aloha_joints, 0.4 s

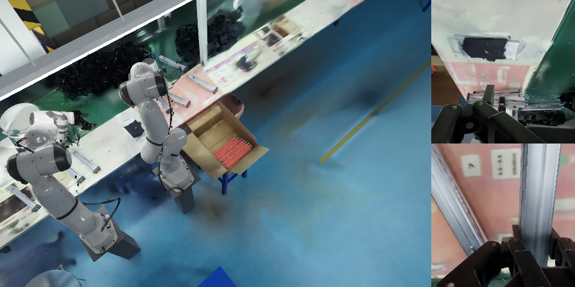R joints -6 14 -20 -135 8 146 -30, 454 -500 83, -2 1 -100, 6 100 0, 31. L joints 110 -8 -133 -130 -69 132 114, 483 -62 207, 1 -67 -74, 100 2 0, 89. Camera -677 -28 1675, 34 -30 -89, -64 -76 1
[1.924, -0.147, -2.324, -2.271, -1.199, 2.308, 1.997, 1.00, -0.097, 0.244, -0.357, -2.351, 0.146, 2.555, -0.528, 0.35]

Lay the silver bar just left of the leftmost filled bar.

[1.924, -0.153, -2.325, -2.268, -1.203, 2.308, 2.001, 1.00, -0.142, 0.278, -0.336, -2.338, 0.176, 2.602, -0.666, 0.00]
